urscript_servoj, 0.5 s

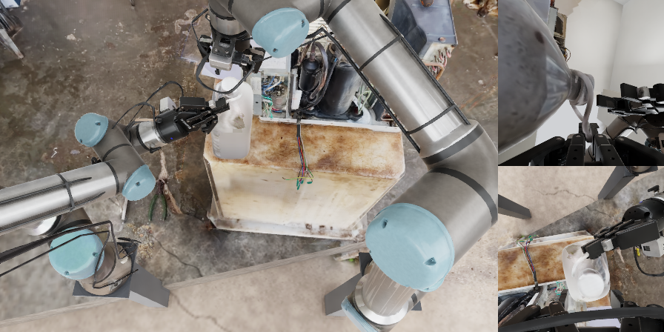R joints 131 -79 61 -79 -94 52, 373 50 359, 14 3 -99, 20 98 6, 58. L joints 40 -108 137 -54 -245 -108, 321 71 302, 20 -90 39, 2 40 92, 10. Camera -187 -7 998, 45 1 -89, 4 -100 1
servoj([2.2786, -1.3725, 1.0562, -1.3826, -1.6449, 0.9130]) # right
rq_move(86) # right
servoj([0.7023, -1.8876, 2.3866, -0.9417, -4.2741, -1.8780]) # left
rq_move(227) # left

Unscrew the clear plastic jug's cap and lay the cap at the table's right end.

servoj([2.2875, -1.3623, 1.0523, -1.3890, -1.6465, 0.9210]) # right
rq_move(87) # right
servoj([0.7038, -1.8878, 2.3896, -0.9371, -4.2733, -1.8781]) # left
rq_move(254) # left
